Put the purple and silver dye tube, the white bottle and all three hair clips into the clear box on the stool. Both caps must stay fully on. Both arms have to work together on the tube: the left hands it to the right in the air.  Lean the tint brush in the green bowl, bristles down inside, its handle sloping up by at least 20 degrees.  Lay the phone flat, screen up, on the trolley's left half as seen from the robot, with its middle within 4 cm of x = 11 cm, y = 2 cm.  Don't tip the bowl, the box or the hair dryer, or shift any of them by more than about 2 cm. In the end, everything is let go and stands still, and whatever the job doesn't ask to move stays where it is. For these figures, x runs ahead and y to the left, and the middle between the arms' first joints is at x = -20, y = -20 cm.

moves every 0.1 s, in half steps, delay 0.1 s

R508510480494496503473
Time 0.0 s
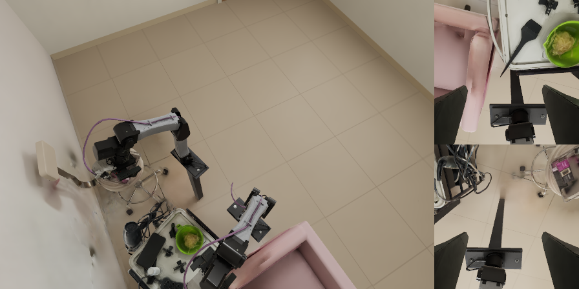C565 R405759339469589468429500571087 L499760240469590468430501572087

R515520460488492508473
R534534428476486514485
R549536409468484517500
R565546388460480517500
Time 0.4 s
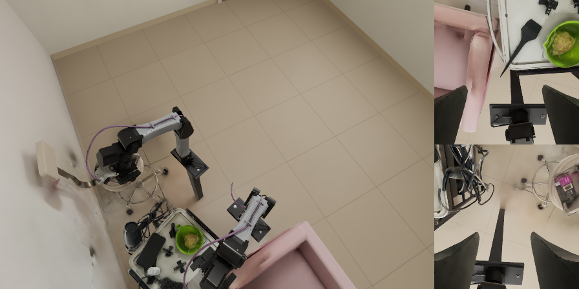C565 R406765328464583457423500564060 L499760240469590468430501572087

R570556377457478517500
R574568372455478516500
R574572375458478516500
R570574380460480514500
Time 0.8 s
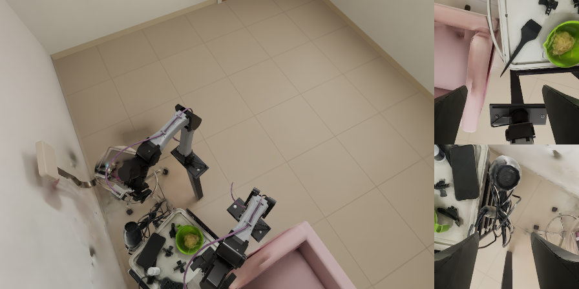C565 R417775303463560429413504549060 L499760240469590468430501572087

R567574380460480517500
R563576381461480519500
R563586381467480518500
R562598383471480517500
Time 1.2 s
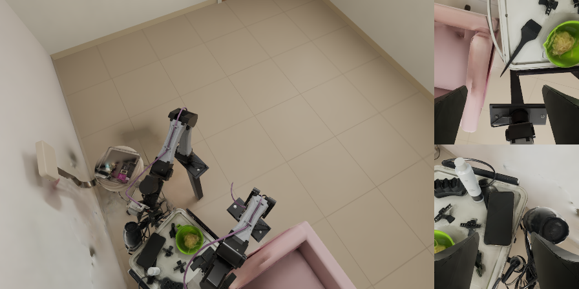C565 R427783279469529409406504533060 L499760240469590468430501572087

R559600383471480520500
R544590396481484518500
R530584408492488514500
R510552427496494510500
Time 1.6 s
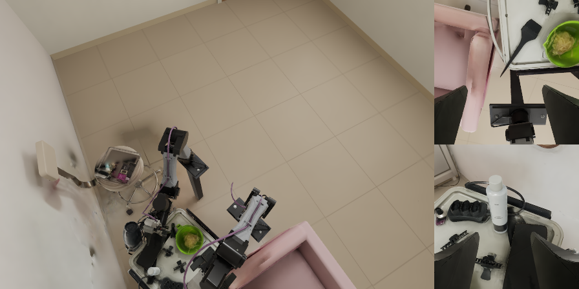C565 R435800260477513403403500523060 L499760240469590468430501572087

R499512431493496507500
R497482453490498505500
R500474470490498505500
R504476481492498503500
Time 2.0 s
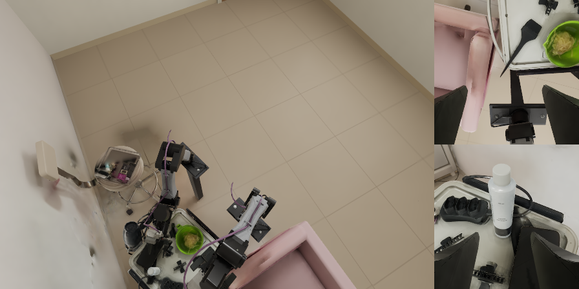C565 R435804253478513403402498522060 L499760240469590468430501572087

R504480484492498503500
R504480484492498503500
R504482484494498503500
R505488488
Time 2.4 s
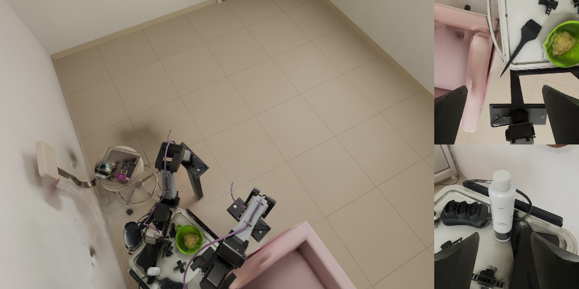C565 R434802252478510403402498522060 L499760240469590468430501572087

R504492493
R506498497
hold
hold
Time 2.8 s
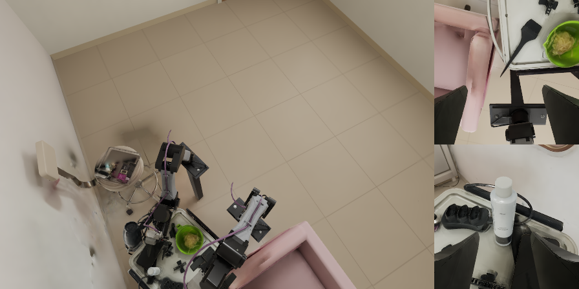C565 R435802251479509403402497521060 L499760240469590468430501572087

hold
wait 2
R498502490499500499500
R498504479498500496500
R493512461
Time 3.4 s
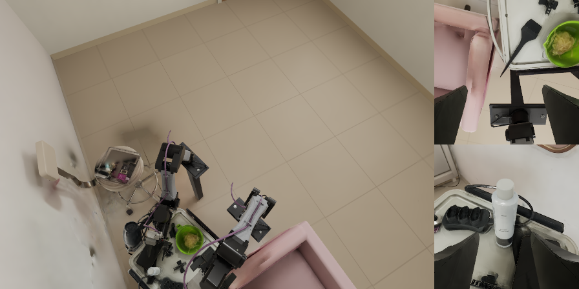C565 R435802250479509403402497521060 L499760240469590468430501572087

R491518451
R489522449
R490524455
R491520462
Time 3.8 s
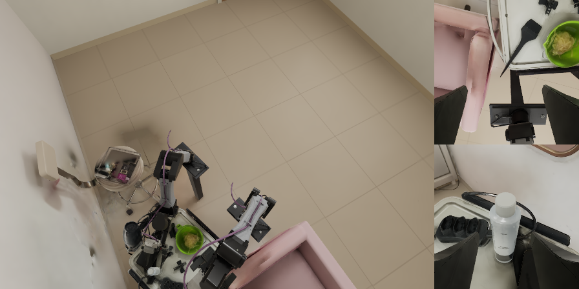C565 R433804241479508403402497521060 L499760240469590468430501572087

R493520469
R494518480
R495516487
R497512494
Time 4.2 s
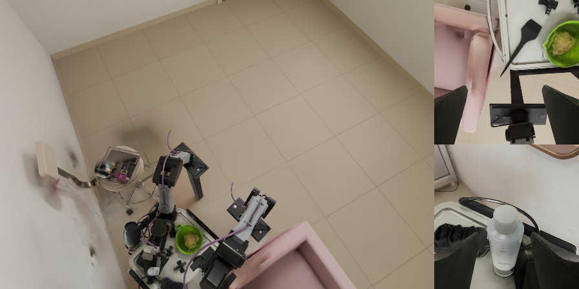C565 R432806236479507403402497521060 L499760240469590468430501572087

R497510497
R497510500
R499510501
R497510503
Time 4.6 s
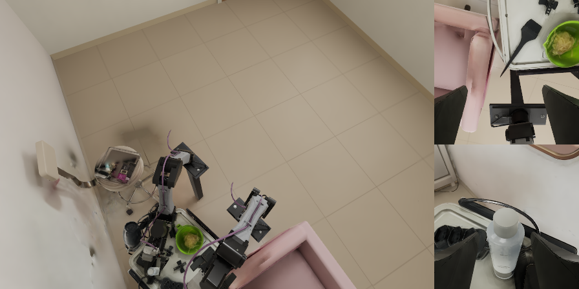C565 R432805236479507403402497521060 L499760240469590468430501572087

R497510503
R499508501
R497506500
R496504502
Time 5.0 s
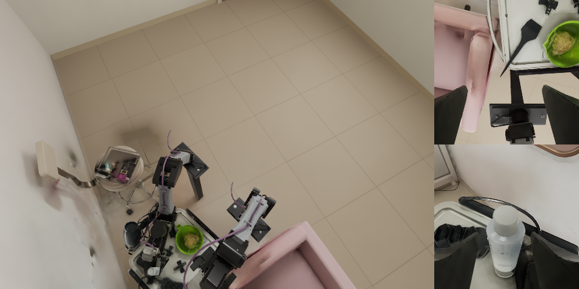C565 R432807236479509403402499521060 L499760240469590468430501572087

R497502500
hold
hold
hold
R497500500499502501460
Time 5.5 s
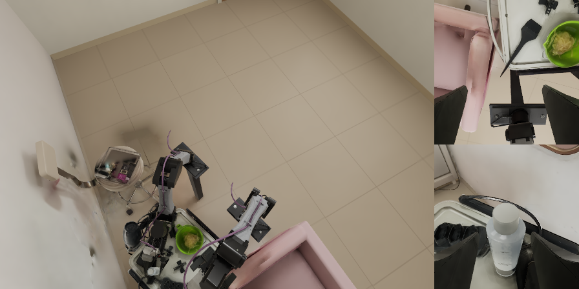C565 R432807236479509403402499521060 L499760240469590469430501572087

R499500501499502501460
R499500501499500501474
R499500501499500501482
R500498500499500501482
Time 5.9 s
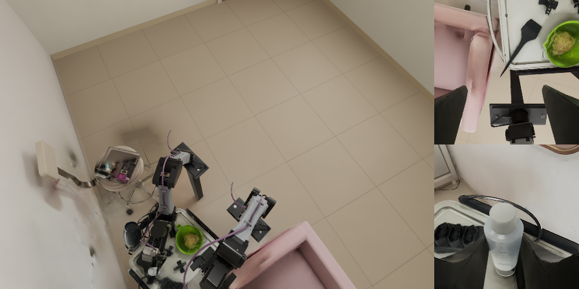C565 R432807236479509403402499521035 L499760240469590469430501572087

R500500500501500501482
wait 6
R510474501496498502490
R520450502492498503490
R532424513489496503490
R543400524486496503490
R561362540479496502490
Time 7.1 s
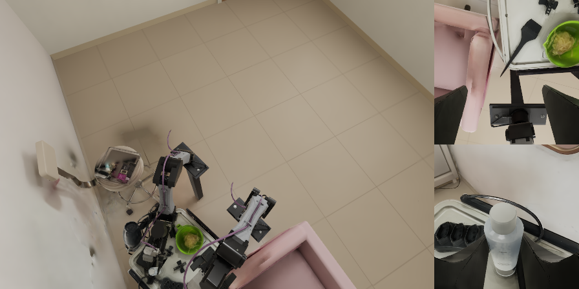C565 R435804237480509402402499520035 L499760240469590469430501572087

R569340552476496502490
R558348581484502499490
R544366606491508498490
R500406633504528490490
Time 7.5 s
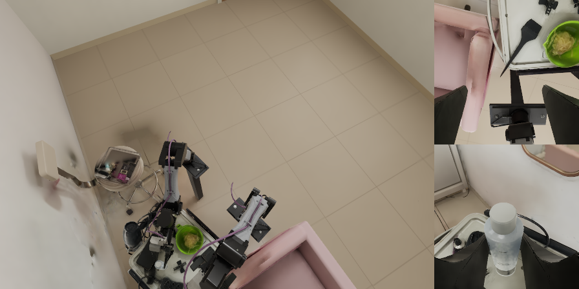C565 R445783247482505402402498518035 L499760240469590469430501572087

R463438649512544484490
R433476664517560475490
R419498673520570469490
R408512674520578467490
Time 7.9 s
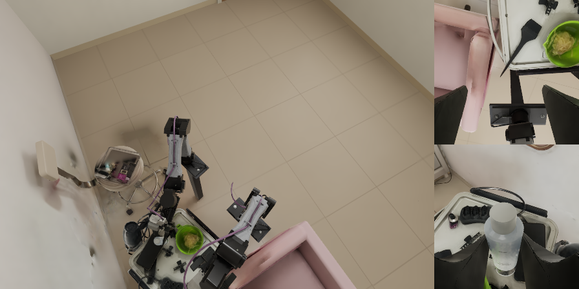C565 R440780273462525411408500539035 L499760240469590469430501572087

R401514672516584465490
R396506663509590467490
R400496650501590466490
R403474623489588471490
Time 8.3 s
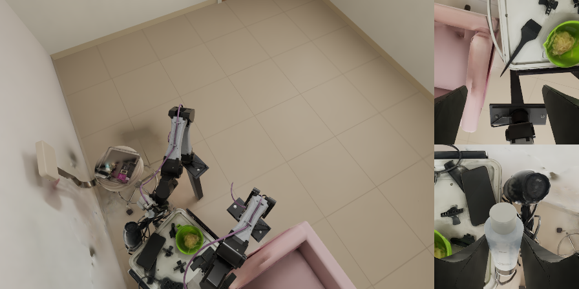C565 R425789303437552443433500574035 L499760240469590469430501572087

R405456603479584478490
R409458593477582481490
R409468593479580481490
R409484590479578481490
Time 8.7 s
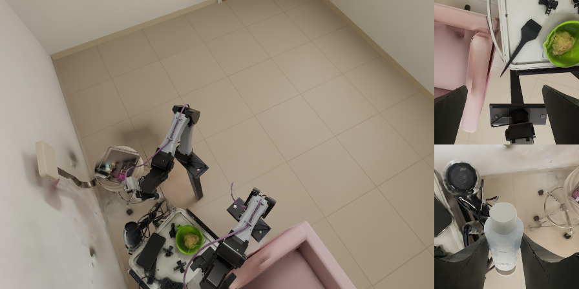C565 R410786321426562473471507595035 L499760240469590469430501572087

R409502590482576481490
R413522591481574480490
R414534590478572480490
R416550591472570480490
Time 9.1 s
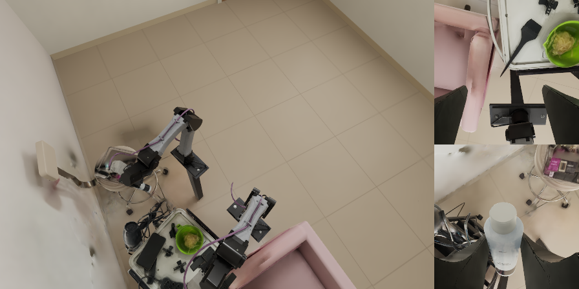C565 R395791338430571502514511598035 L499760240469590469430501572087

R416564591471568481490
R417582587467564483490
R423600584467560483490
R434622583465556482490
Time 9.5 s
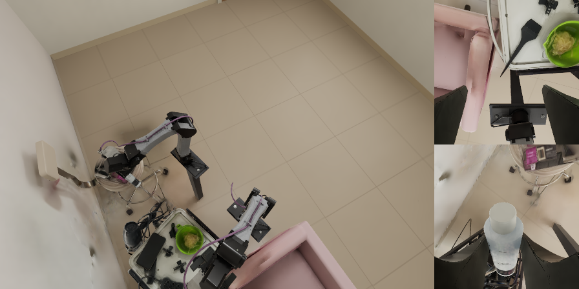C565 R378803355440579516551521584035 L499760240469590469430501572087

R444634582464554483490
R449638578463552485490
R452636576463552485490
R451636574461552483490
